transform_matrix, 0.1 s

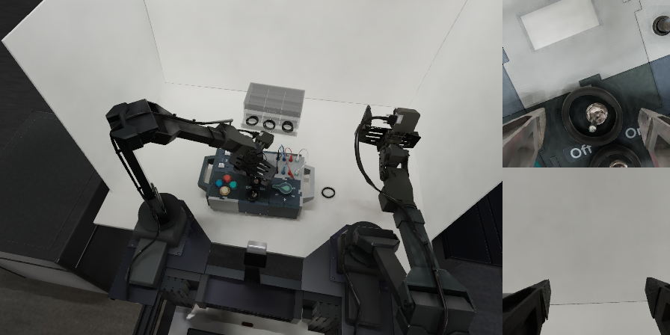R 293 -285 373, 100 4 -3, 4 -100 -6, 67. L 199 46 112, 17 -8 -98, -36 -93 2, 66. Camera -340 -30 976, 55 9 -83, 16 -99 0
right matrix: 0.030 0.042 0.999 0.293 -0.060 -0.997 0.043 -0.285 0.998 -0.061 -0.028 0.373; gripper: 0.067
left matrix: 0.916 -0.364 0.166 0.199 -0.354 -0.931 -0.084 0.046 0.186 0.018 -0.982 0.112; gripper: 0.066

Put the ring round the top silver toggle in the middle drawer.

right matrix: 0.029 0.042 0.999 0.293 -0.060 -0.997 0.044 -0.285 0.998 -0.061 -0.026 0.373
left matrix: 0.916 -0.370 0.155 0.194 -0.364 -0.929 -0.065 0.048 0.168 0.004 -0.986 0.099; gripper: 0.067
